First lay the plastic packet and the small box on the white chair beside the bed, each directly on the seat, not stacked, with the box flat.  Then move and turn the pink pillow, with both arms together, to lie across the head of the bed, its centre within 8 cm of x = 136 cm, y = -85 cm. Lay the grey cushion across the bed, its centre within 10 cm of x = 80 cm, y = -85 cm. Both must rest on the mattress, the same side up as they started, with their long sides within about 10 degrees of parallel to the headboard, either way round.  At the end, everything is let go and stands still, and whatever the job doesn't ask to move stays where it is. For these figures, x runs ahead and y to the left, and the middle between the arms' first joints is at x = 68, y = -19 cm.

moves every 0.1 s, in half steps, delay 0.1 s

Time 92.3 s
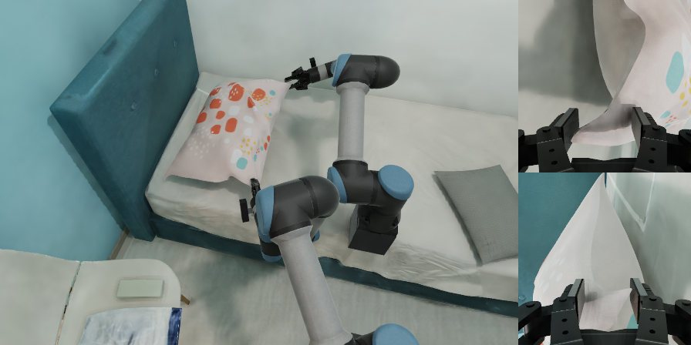C552 R532783608405531490531595504038 L490793457479537591492407536045

R494514497497498500540 L503508503499500499540
R496514496499498499540 L501508501499500499540
R496514496499498499540 L501508501499500499533
R499510499500498500528 L500506500497500500518
R511506500500500500514 L503502489
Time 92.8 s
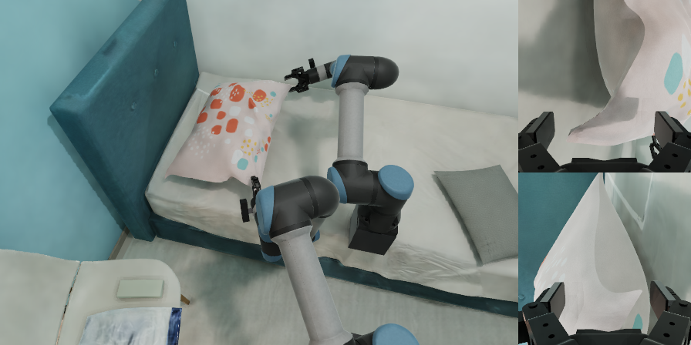C552 R531784608406531489531595503078 L491794458480537591492407536085

R524500504500500500507 L504498476
R530496505 L506496472
R538494507 L507492465
R544492508 L507488462
R549492508 L506486458
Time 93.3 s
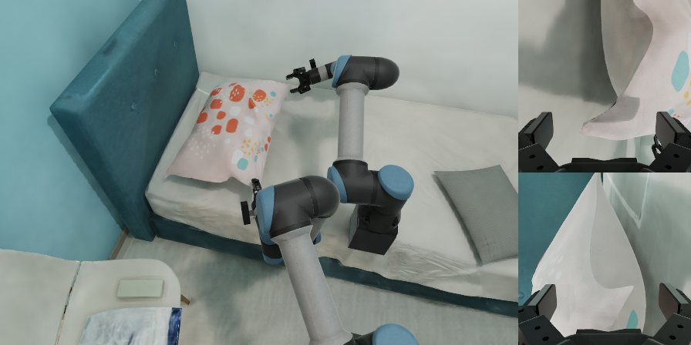C552 R534785608406531488531595503085 L492795454480539590491408538085

R549484508 L506476458
R548476509 L506468460
R547470508 L505462462
R545462509 L506458463
R537462509 L503462472
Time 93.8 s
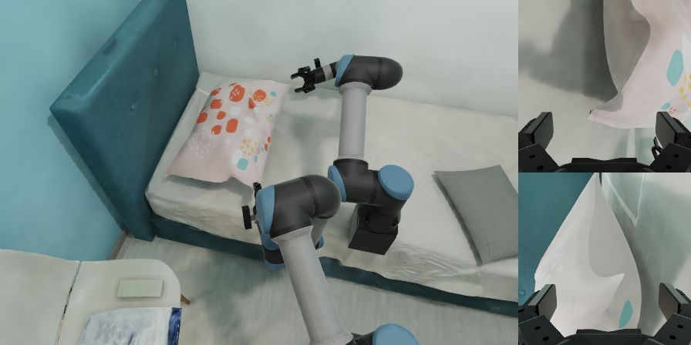C552 R539784608406531488531595503085 L493793449480539590491408538085

R537458509 L503460472
R535456510 L503458472
R538452510 L503456469
R539450512 L503454469
R535454510 L503458472
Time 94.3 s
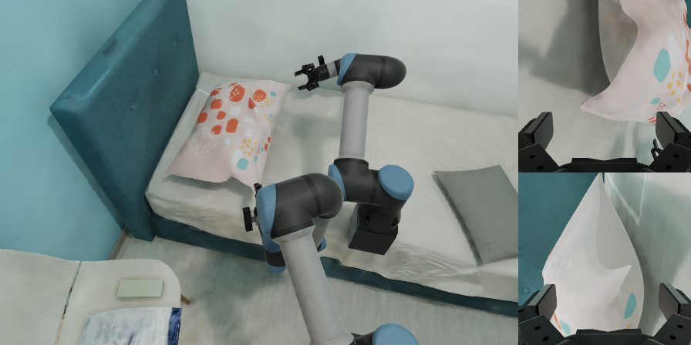C552 R544780609406531488531595502085 L494788445480539590491408538085

R531450503 L499456473
R524448496 L497454475
R521446490 L496450476
R519446485 L495450477
R516446482 L493448479
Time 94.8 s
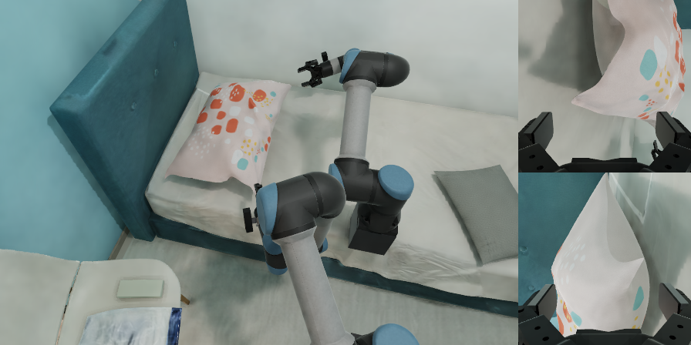C552 R547774608406531488531595503085 L494783441480539590491408538085

R516446479 L492448477
R516444479 L492448477
R516446479 L492448477
R514450483 L493454479
R513458485 L495460483
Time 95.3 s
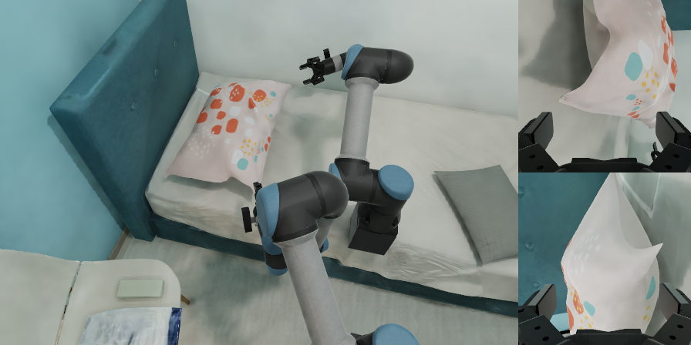C552 R548767605406531488531595503085 L493776438480538590491408537085

R511466492 L496470487
R510476496 L497478491
R510480499 L497484494
R508484500 L496488496
R508486500 L497490497
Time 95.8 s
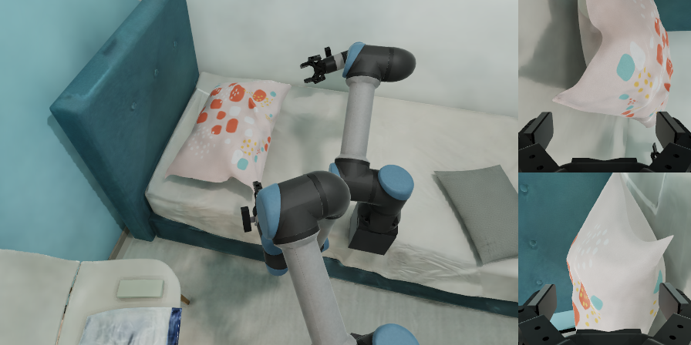C552 R549765603406531488531595503085 L493773436480538590492408537085

R507488501 L497494497
R507490501
R506492503
R504494501
hold
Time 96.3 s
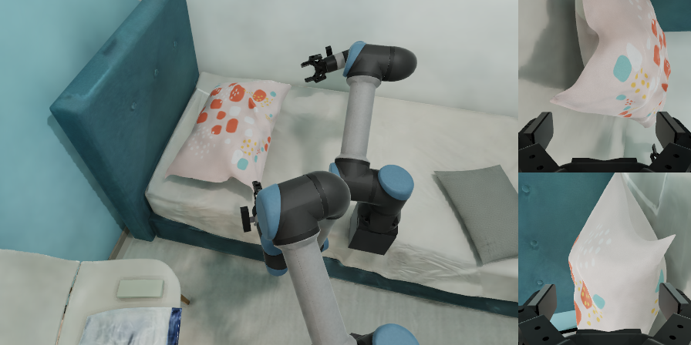C552 R550763603406531489531595503085 L493772436480538590492407537085

hold
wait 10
R513504502501500499500
R552510502507502496500
R616520498517504489500
R695532494527506482500
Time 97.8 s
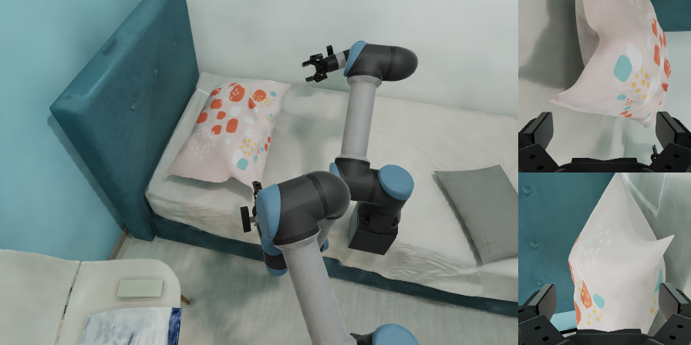C552 R553764603406532490532595504085 L493772436480538590492407537085

R777542480537510472500
R738534480533508476500
R793542459537510469500
R722530464529508475500
R789540435533510465500
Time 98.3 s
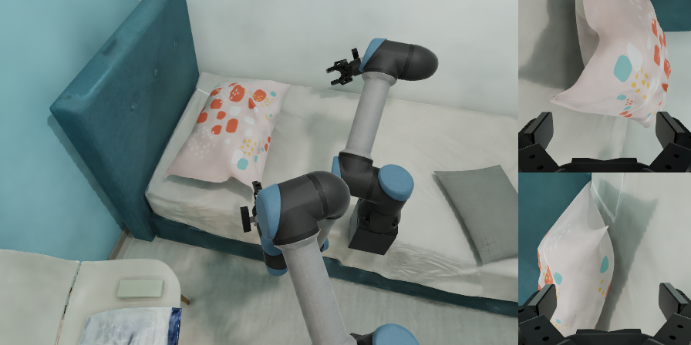C552 R590770601411545500544588518085 L493772436480538590492407537085

R725530444526508472500
R801542407530510459500
R734530422524508468500
R810542373527510454500
R742532395520508463500
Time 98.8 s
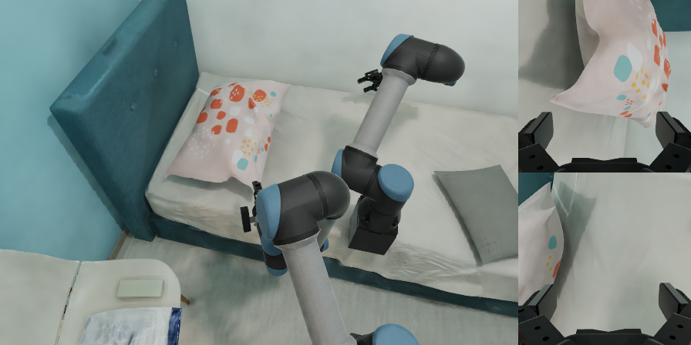C552 R625776591419557510558577527085 L493772436480538590492407537085

R809542338522510451500
R739532367516508462500
R676522397512506472500
R729528340510508459500
R678520370507506468500
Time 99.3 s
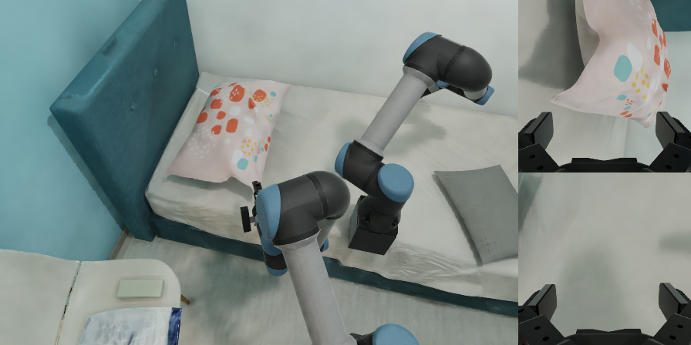C552 R662781573432571520573561531085 L493772436480538590492407537085

R753530289508508451500
R698522325505506459500
R649516363503506469500
R686520298499508459500
R643514340497506469500
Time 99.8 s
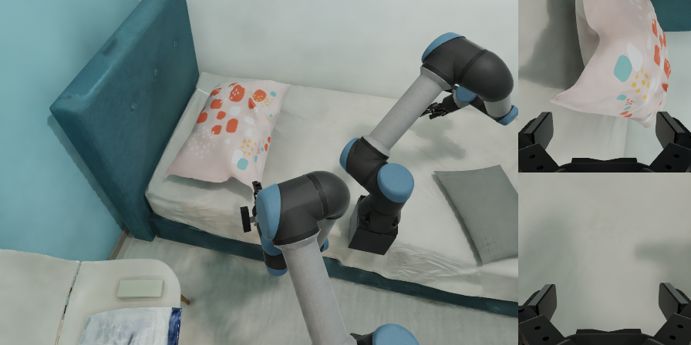C552 R694786547450583525585543530085 L493772436480538590492407537085

R692518250492510455500
R649512298493508465500
R671512223486510455500
R628508282488508465500
R637506220482510459500
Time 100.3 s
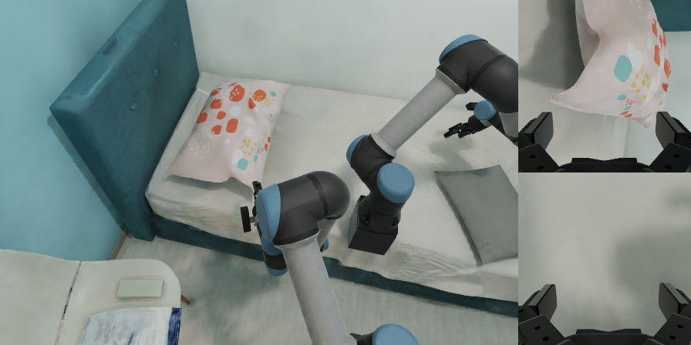C552 R717789517467591523593527525085 L493772436480538590492407537085

R598502283485508467500
R599498232479510464500
R569496296482508473500
R565494255478510471500
R552490236472512471500
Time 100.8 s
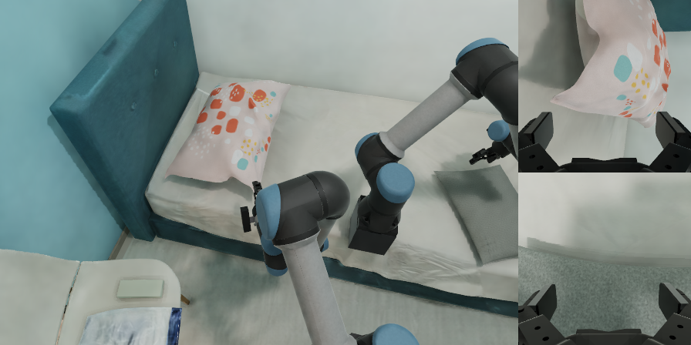C552 R733790482485598516597512519085 L493772436480538590492407537085

R538490287478510477500
R526488287476510479500
R515486315478510483500
R507488350482508487500
R503490394486506491500
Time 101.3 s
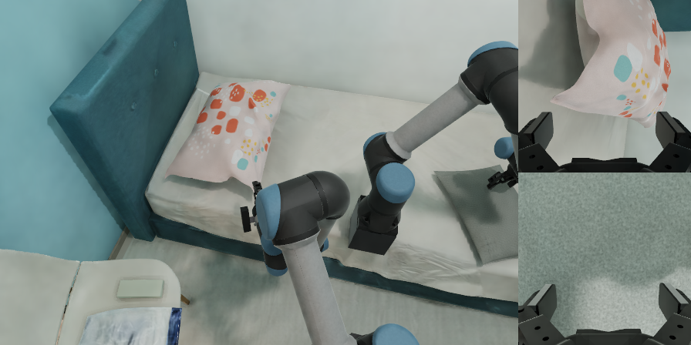C552 R739789449497600505599502513085 L493772436480538590492407537085

R501492435492504494500
R499494465
R500494480
R500496489
R499496493
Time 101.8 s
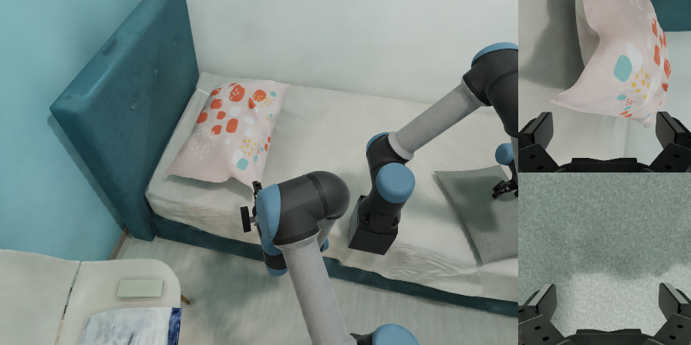C552 R740788439500600500599500511085 L493772436480538590492407537085

R499496496
R500496497
hold
hold
hold
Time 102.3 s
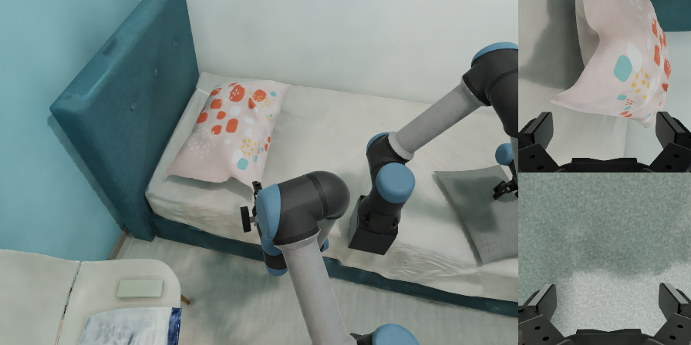C552 R739788438500600500599500511085 L493772436480538590492407537085

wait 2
R500514503
R501524501
R501536501
R501546501
R501550501
R500544503
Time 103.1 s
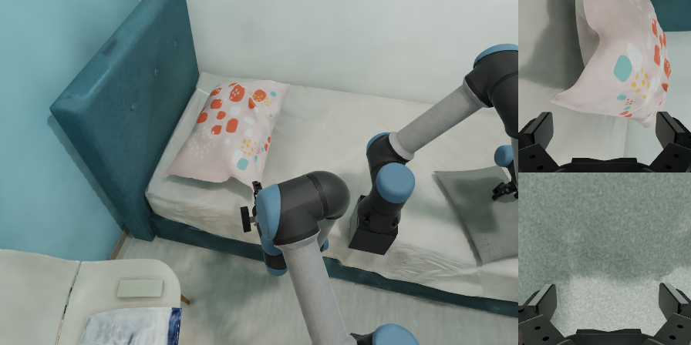C552 R740791438501600500599499511085 L493772436480538590492407537085

R500546503
R499548501
R499548501
R499550501
R497550503
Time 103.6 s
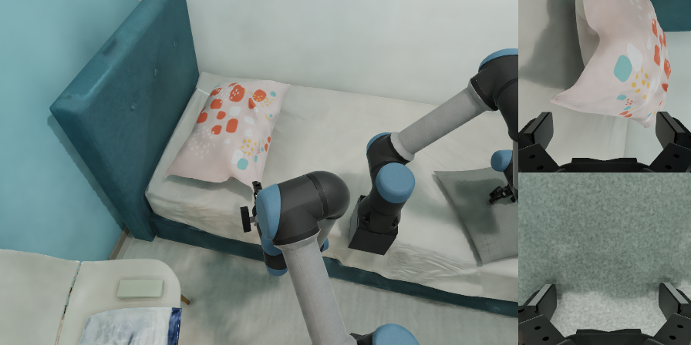C552 R740797438501600500599499511085 L493772436480538590492407537085

R497542503
R497540503
R497540503
R497532503
R496526501
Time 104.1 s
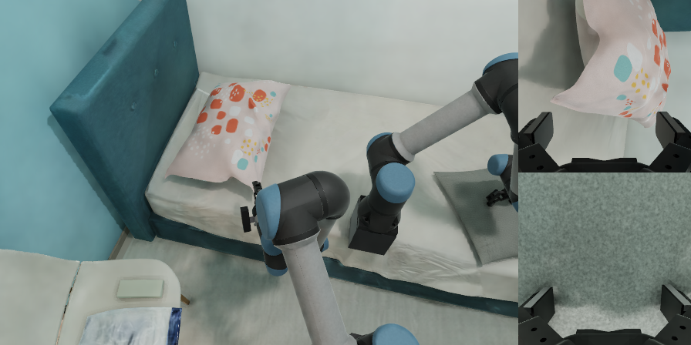C552 R741802438501600500599499511085 L493772436480538590492407537085

R486520511
R479514521
R473510529501502501500
R467510535
R464508538
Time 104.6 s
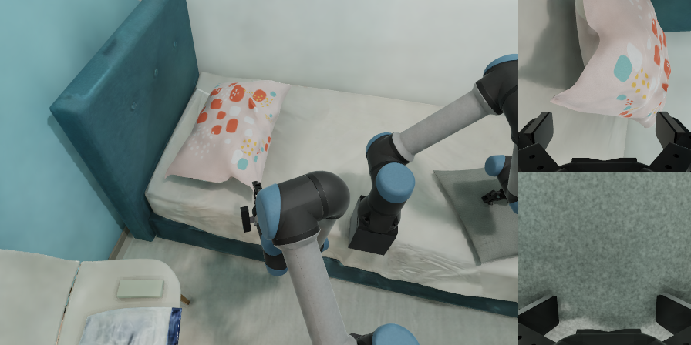C552 R739804440501600500599499511085 L493772436480538590492407537085

R463506539500504503500
R461506541
R460504542
R461504541501504501500
R461504541
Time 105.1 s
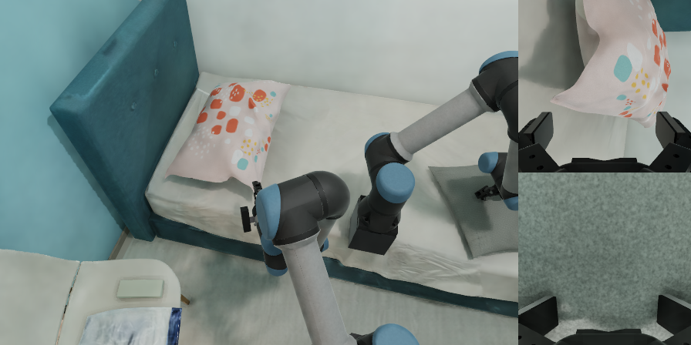C552 R734804445500600500600500509085 L493772436480538590492407537085

R461504541
R460504542500504500500
R459504541
R459504541
R460504539499504501500
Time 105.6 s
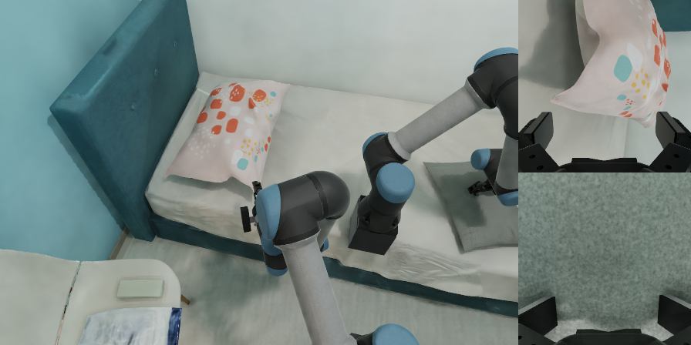C552 R729804451501600500600499507085 L493772436480538590492407537085

R460504539
R459504538
R459504538501504501500
R459504538
R459502538
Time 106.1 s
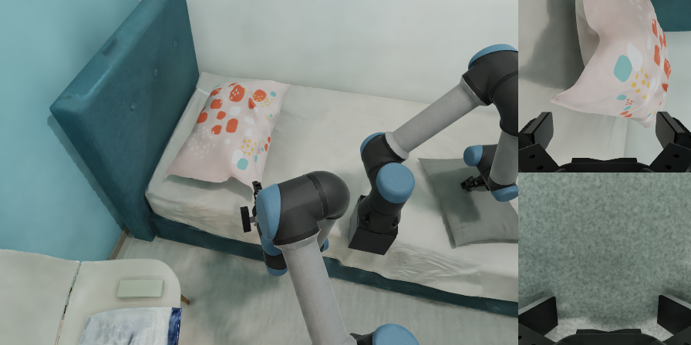C552 R724805456501600500600499505085 L493772436480538590492407537085

R459502538501504501500
R457504536
R457504536
R456504535500504500500
R456504535
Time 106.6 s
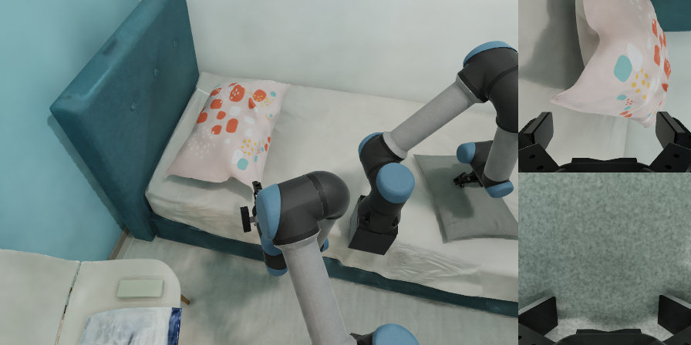C552 R719805460501600500600499503085 L493772436480538590492407537085

R456502535
R457502533499504501500
R457502533
R457502533
R454504533501504501500
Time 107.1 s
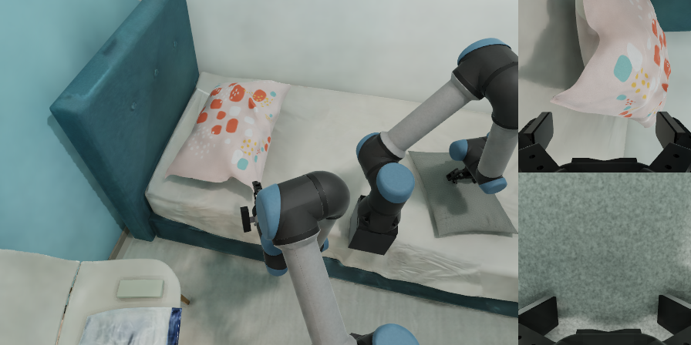C552 R713804465501600500600499502085 L493772436480538590492407537085

R454504533
R454504533
R456504532501504501500
R456502532
R454502531
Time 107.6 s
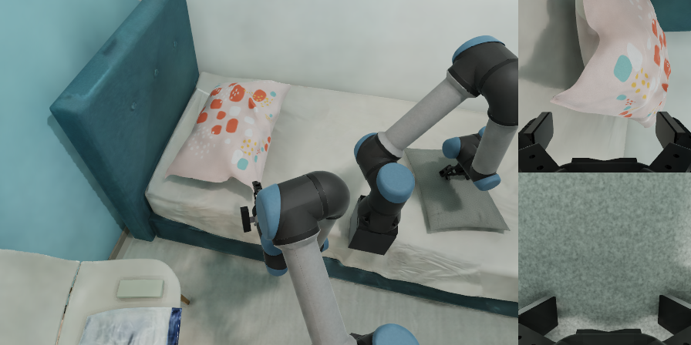C552 R707805470501600500600499499085 L493772436480538590492407537085

R453502532499504501500
R453502532
R453502532
R454502531500504500500
R453502529
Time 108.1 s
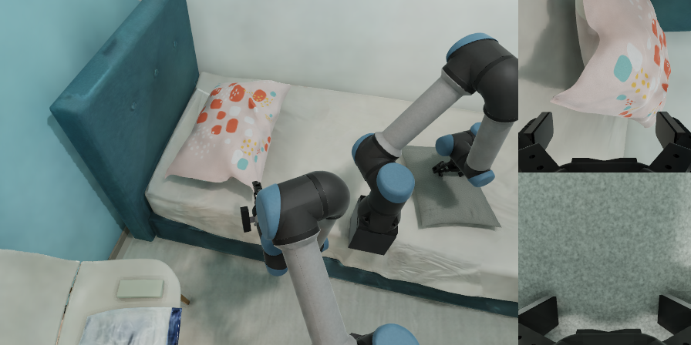C552 R701804475500600500600500498085 L493772436480538590492407537085

R453504529
R453504529501504501500
R453504529
R453502529
R453502529499504501500
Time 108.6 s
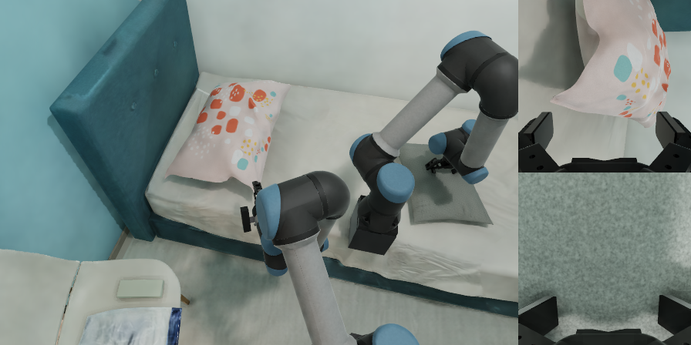C552 R695805479501600500600499496085 L493772436480538590492407537085

R452502528
R452502528
R453502526500504500500
R453502526
R452502525
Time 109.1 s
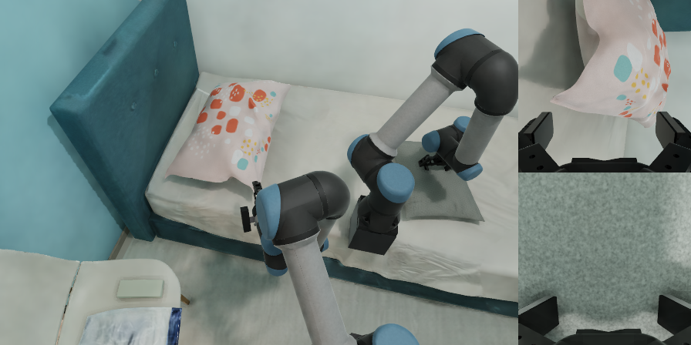C552 R688805483501600500600499494085 L493772436480538590492407537085

R452502525501504501500
R452502525
R450504526
R450504526499504501500
R450502526
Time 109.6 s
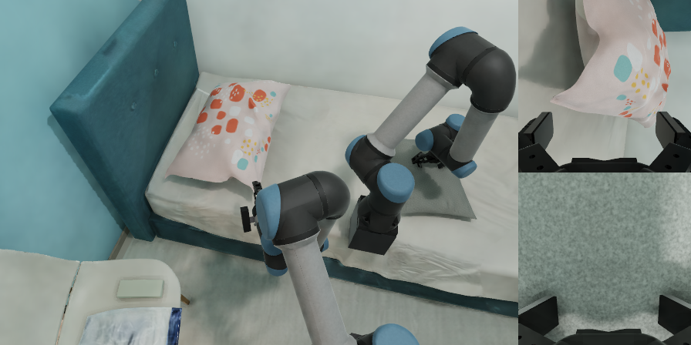C552 R682805486500600500600500492085 L493772436480538590492407537085

R450502526
R452502525500504500500
R452502522
R452502522
R452502522501504501500
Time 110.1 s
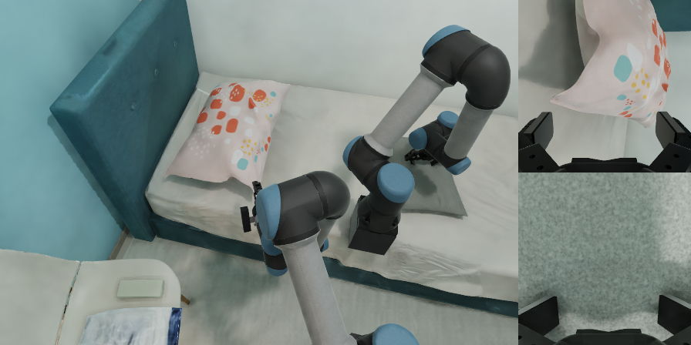C552 R675805490501600500600499490085 L493772436480538590492407537085

R450502524
R450502524
R450502524499504501500
R450502524
R449502522
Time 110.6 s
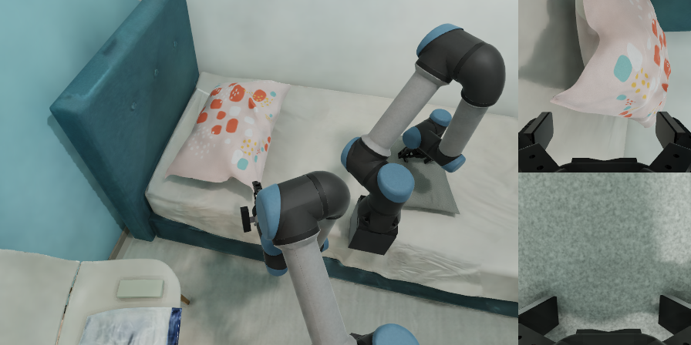C552 R669805493500600500599500488085 L493772436480538590492407537085

R450502521500504500500
R449502519
R450502521
R450502521501504501500
R450502521
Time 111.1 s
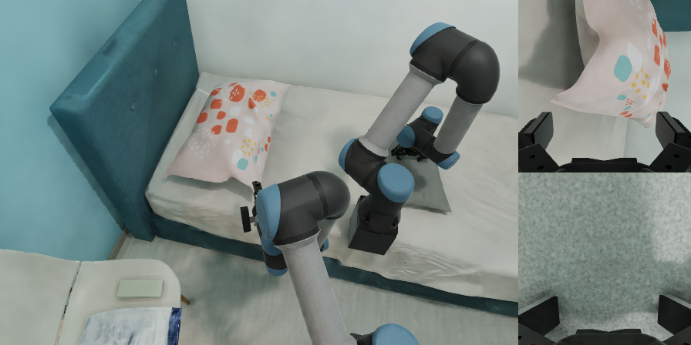C552 R662805496501600500599499487085 L493772436480538590492407537085

R450502521
R449502519499504501500
R449502519
R447502521
R449502519500504500500
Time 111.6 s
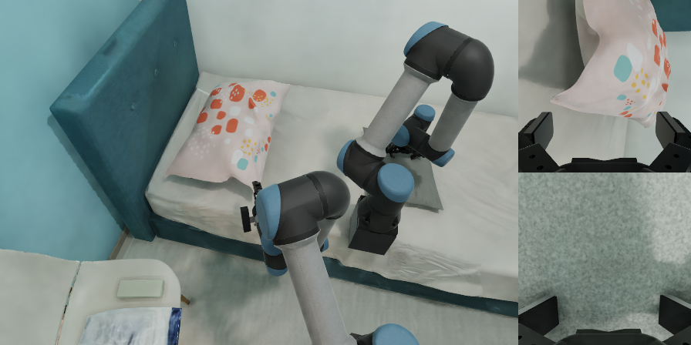C552 R655805499500600500599500485085 L493772436480538590492407537085

R449502519
R450502518
R450502518500504500500
R449502519
R449502519
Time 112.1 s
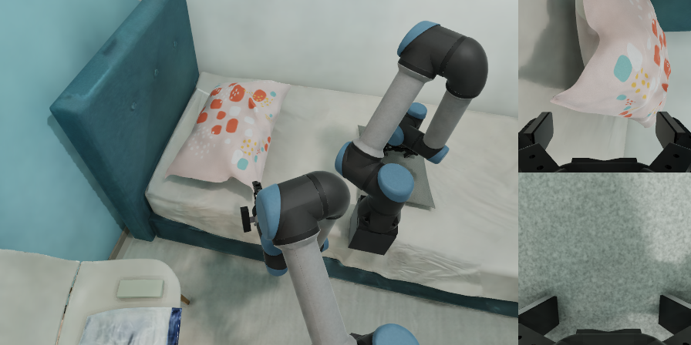C552 R649805502501600500599499483085 L493772436480538590492407537085

R450502518499504501500
R450502518
R450502518
R450502518499504501500
R450502518
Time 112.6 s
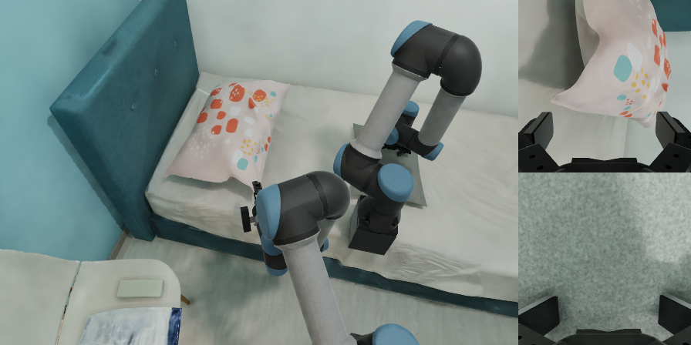C552 R642805505501600500598499481085 L493772436480538590492407537085

R450502518500504500500
R450502518
R450502518
R450502518500504500500
R450502518
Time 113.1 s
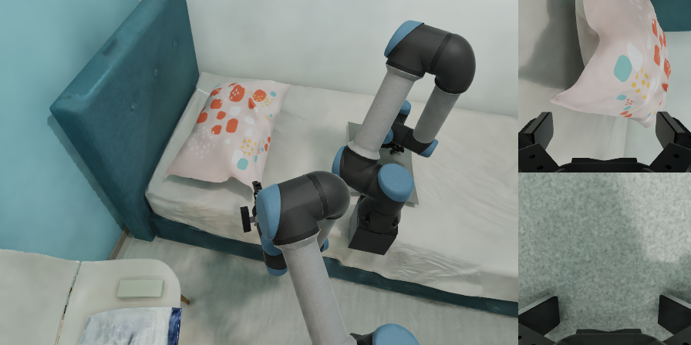C552 R635805507501600500598499479085 L493772436480538590492407537085

R450502518
R450502518501504501500
R450502518
R450502518499504501500
R450502518
